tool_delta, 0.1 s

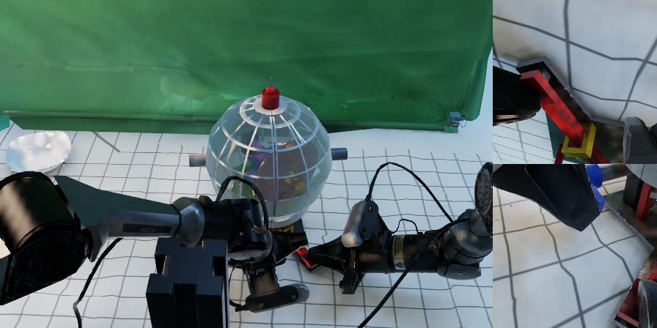R 116 689 588, -85 41 34, 37 0 93, 0. L 30 678 572, 17 84 51, -96 25 -10, 13. Camera 718, 0 64 77, 100 0 0

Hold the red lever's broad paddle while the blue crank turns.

R495498501501498501501 L488497480502500501496
